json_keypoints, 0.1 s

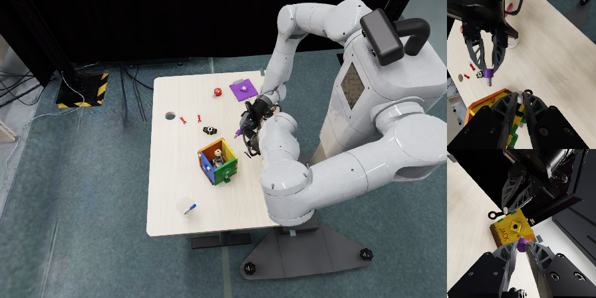R 304 -177 100, 64 77 -1, 39 -32 86, 18. L 277 -82 109, 22 -33 -92, -71 59 -38, 9. Camera 428 470 1071, -4 -50 -86, -100 9 0
{"right": {"points": [227.1, -268.7, 100.5, 296.9, -170.8, 83.4, 311.7, -183.0, 116.4]}, "left": {"points": [250.5, -42.9, 219.0, 266.5, -73.5, 103.1, 286.9, -90.6, 114.0]}}

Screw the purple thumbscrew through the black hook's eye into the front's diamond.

{"right": {"points": [227.2, -268.8, 100.6, 300.3, -173.7, 91.2, 308.1, -180.0, 108.5]}, "left": {"points": [254.9, -54.0, 226.0, 279.1, -73.3, 109.6, 291.7, -87.3, 116.3]}}
